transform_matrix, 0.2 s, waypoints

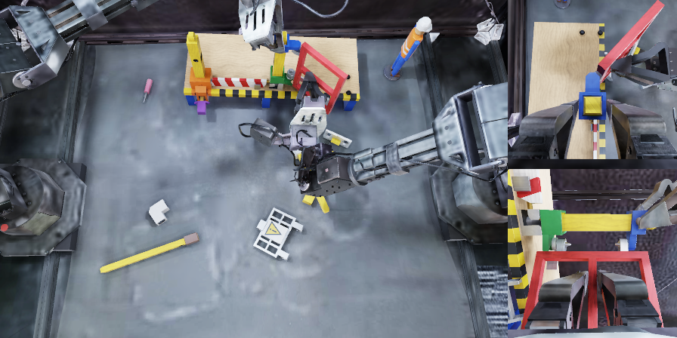R 217 -100 148, 100 -1 1, -1 -1 100, 9. L 261 -43 211, -6 -50 -86, -100 6 3, 27. Camera -177 20 787, 31 -1 -95, -3 -100 0
right matrix: 0.009 -0.008 1.000 0.217 1.000 -0.010 -0.009 -0.100 0.010 1.000 0.008 0.148; gripper: 0.009
left matrix: -0.032 -0.998 -0.057 0.261 -0.862 0.056 -0.503 -0.043 0.505 0.033 -0.862 0.211; gripper: 0.027

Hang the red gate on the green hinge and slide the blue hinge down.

right matrix: 0.009 -0.007 1.000 0.217 1.000 -0.011 -0.009 -0.100 0.011 1.000 0.007 0.148; gripper: 0.000
left matrix: -0.042 -0.998 -0.057 0.260 -0.864 0.065 -0.500 -0.043 0.502 0.028 -0.864 0.207; gripper: 0.000
